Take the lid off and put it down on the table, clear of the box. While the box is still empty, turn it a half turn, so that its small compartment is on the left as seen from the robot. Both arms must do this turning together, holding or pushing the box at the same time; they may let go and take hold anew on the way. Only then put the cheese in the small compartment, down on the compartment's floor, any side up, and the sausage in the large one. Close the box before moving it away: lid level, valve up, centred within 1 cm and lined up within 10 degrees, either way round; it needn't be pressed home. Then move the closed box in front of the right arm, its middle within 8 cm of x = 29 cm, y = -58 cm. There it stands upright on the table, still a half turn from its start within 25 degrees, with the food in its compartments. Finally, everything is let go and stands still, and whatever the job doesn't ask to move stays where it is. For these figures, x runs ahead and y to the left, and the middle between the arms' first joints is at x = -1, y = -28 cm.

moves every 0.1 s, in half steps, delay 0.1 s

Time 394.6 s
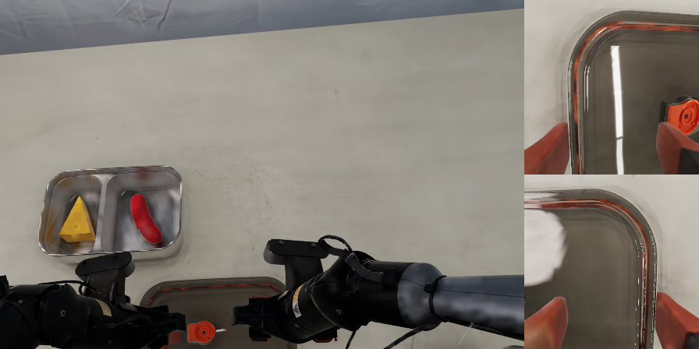C560 R506673286470595503595530504060 L464672283533594507594466507060

R476440511505500509500 L501450510
R478432511505500509500 L501444510
R478428511505500509500 L501440510
R476426511505500509500 L501438510
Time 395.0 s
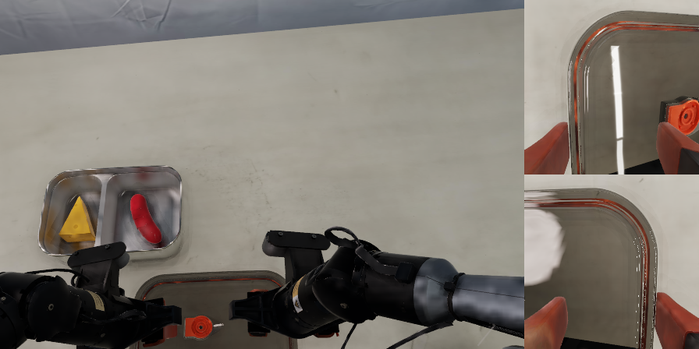C560 R506666286470595503595530504060 L464665284533594507594467507060

R472428517505500509500 L494442513
R467430520505500509500 L490444519
R460442529505502509500 L482456528
R453454537505502509500 L478468536
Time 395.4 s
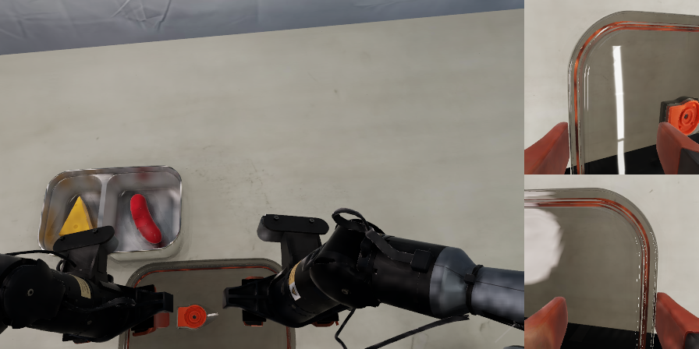C560 R504657288470595503595529505060 L462656285532594507594467508060

R449468540505502509500 L473482539
R447482542505502509500 L471492541504500500500
R447488542505500509500 L471498541
R447490542505500507500 L473500541
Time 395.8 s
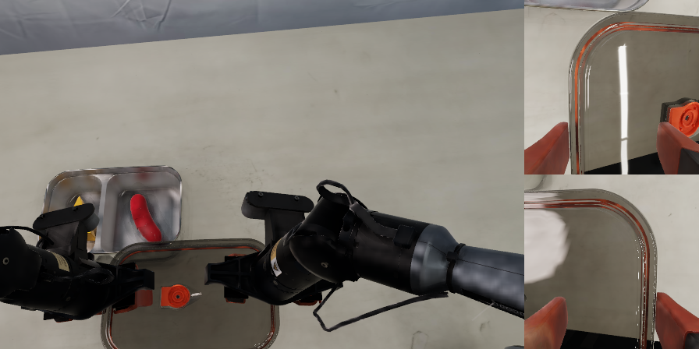C560 R499653294469595505595531504060 L457653291532594509594468508060

R447490542505500507500 L473500539
R447490540505500507500 L473500539500500496500
R447490540505500507500 L475500537
R449490540505500507500 L476502535
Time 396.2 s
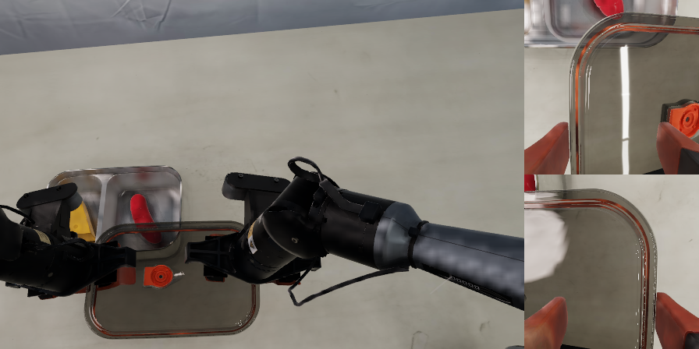C560 R492653300469595506595531504060 L451653298531595511595468507060

R449490540505498507500 L476502533498500496500
R449490540503498504500 L478502534
R449492540503498504500 L478502534498500496500
R449492538503498504500 L478504532
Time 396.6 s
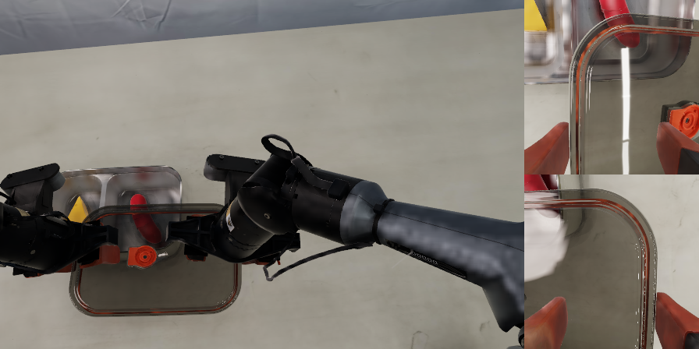C560 R486653307469595508595531503060 L445652305530594513595469507060

R449492536505498507500 L478504530
R449494536505498507500 L480504528497500496500
R449494536505498505500 L480506528497500496500
R449494536503498504500 L480506528497500494500
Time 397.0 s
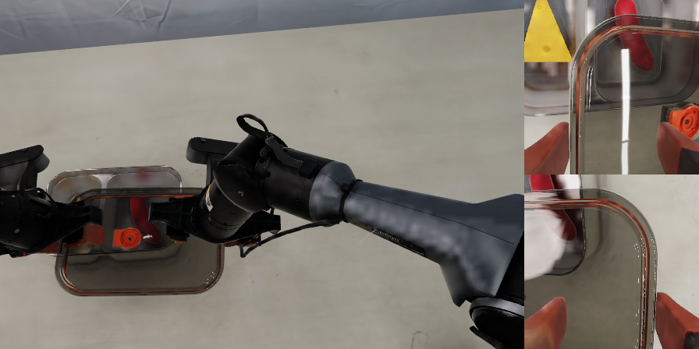C560 R480653313468594509595531504060 L439652312530594515595469507060

R447492536503498504500 L480506528495500493500
R449492534503500506500 L482506528495500493500
R449492534505500507500 L483508526495502493500
R449492534505498505500 L485508524495502493500
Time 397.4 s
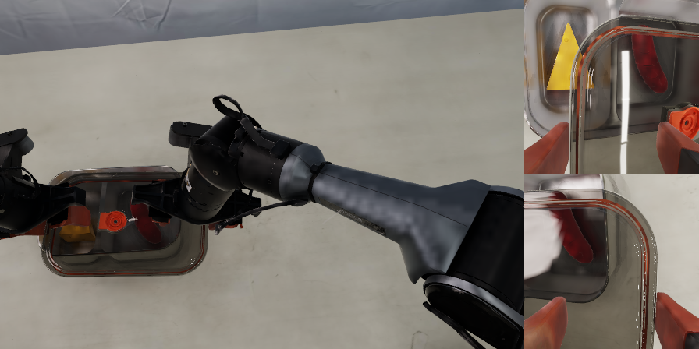C560 R474654320468594510595531504060 L433653319529594517595469508060

R450492532503498504500 L485508524495502493500
R450492532 L485508524493502493500
R452492528503500506500 L487508521493502493500
R455494525503500506500 L492508517493502493500
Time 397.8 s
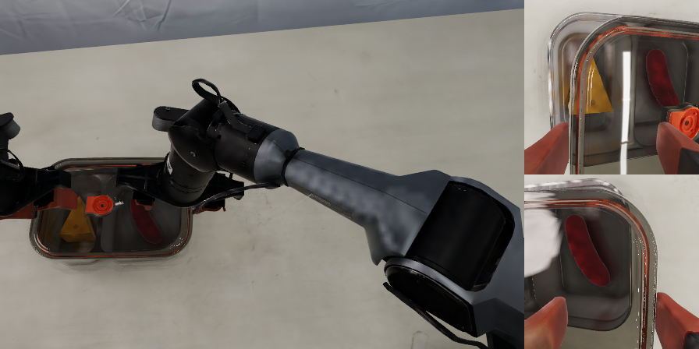C560 R469654326468594511595531504060 L427653325529594518595469508060

R459494519 L497508512493502493500
R462492515 L501508506493504493500
R471492507 L508510497493504493500
R478492499 L515510492493504493500
